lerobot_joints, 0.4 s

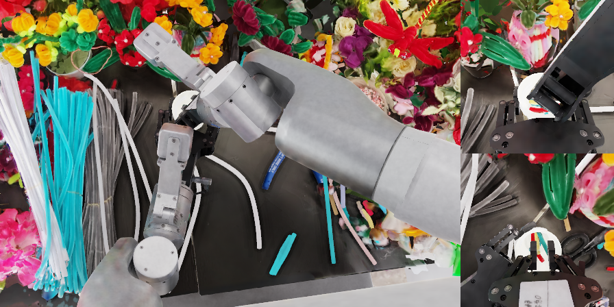R joints 29 7 -65 -66 49 52 -21, 398 53 58, 29 25 -93, 65 -76 0, 13. L joints 6 6 35 -52 -7 -28 11, 393 57 40, 91 -28 -31, -30 -95 0, 54. Camera 123 35 1035, 19 -3 -98, -14 -99 0
{"right_j1.pos": 28.6, "right_j2.pos": 6.8, "right_j3.pos": -64.8, "right_j4.pos": -66.4, "right_j5.pos": 48.7, "right_j6.pos": 51.5, "right_j7.pos": -20.5, "right_grip.pos": 19, "left_j1.pos": 5.8, "left_j2.pos": 5.6, "left_j3.pos": 35.4, "left_j4.pos": -52.0, "left_j5.pos": -7.5, "left_j6.pos": -28.0, "left_j7.pos": 11.1, "left_grip.pos": 77}

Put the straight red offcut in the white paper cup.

{"right_j1.pos": 27.6, "right_j2.pos": 9.1, "right_j3.pos": -61.7, "right_j4.pos": -74.4, "right_j5.pos": 51.1, "right_j6.pos": 57.3, "right_j7.pos": -24.8, "right_grip.pos": 19, "left_j1.pos": 5.8, "left_j2.pos": 5.6, "left_j3.pos": 35.4, "left_j4.pos": -52.0, "left_j5.pos": -7.5, "left_j6.pos": -28.0, "left_j7.pos": 11.1, "left_grip.pos": 76}
